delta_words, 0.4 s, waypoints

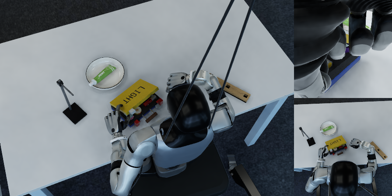R 115 1218 742, -14 91 -39, -98 -7 20, 0, tips -42 85 123, -38 98 122, -32 75 77, -47 78 73, -57 80 60. L -93 1223 655, 56 31 77, -56 -55 62, 42, tips 11 70 134, 9 126 131, 14 82 77, 29 84 75, 42 84 66. Camera 1305, 0 86 51, 100 0 0

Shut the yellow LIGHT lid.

R right 0 tipaway 0t500500500i500500500l500500500 L down 23 near 12 tipnear 1 close 1t500501500l500500500
